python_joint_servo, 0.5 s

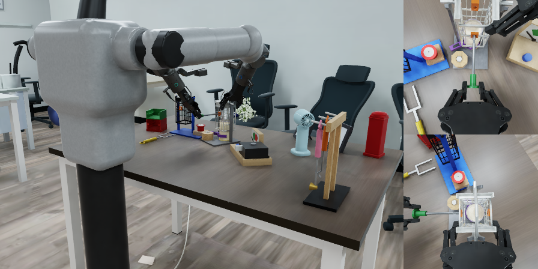R joints 94 13 -109 -39 66 32 50, 633 -44 158, 23 52 -82, 91 -42 -1, 67. L joints -86 35 96 -99 -125 31 50, 519 39 130, 53 -24 -81, -41 -91 1, 24. Camera -606 -781 417, 79 56 -26, 58 -81 0
right.servo_j([1.638, 0.228, -1.898, -0.686, 1.154, 0.550, 0.881])
right.gripper.move(0.067)
left.servo_j([-1.498, 0.607, 1.669, -1.735, -2.175, 0.549, 0.868])
left.gripper.move(0.024)

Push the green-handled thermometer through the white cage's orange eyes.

right.gripper.move(0.026)
left.servo_j([-1.499, 0.569, 1.668, -1.675, -2.167, 0.563, 0.847])
left.gripper.move(0.000)
